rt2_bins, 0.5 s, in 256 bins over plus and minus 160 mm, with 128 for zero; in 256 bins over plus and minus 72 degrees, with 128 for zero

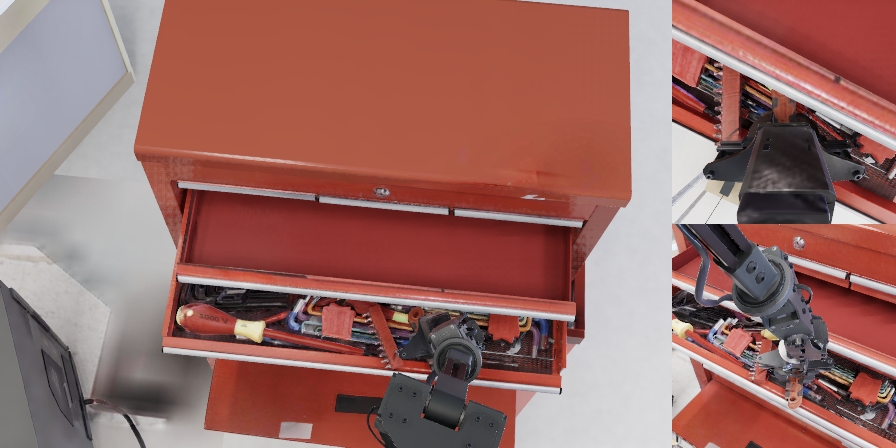R 238 -40 132, 31 14 -94, 41 -91 0, 19. Camera -112 57 1305, 39 2 -92, 6 -100 0

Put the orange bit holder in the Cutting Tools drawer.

0 117 128 147 130 126 143 255
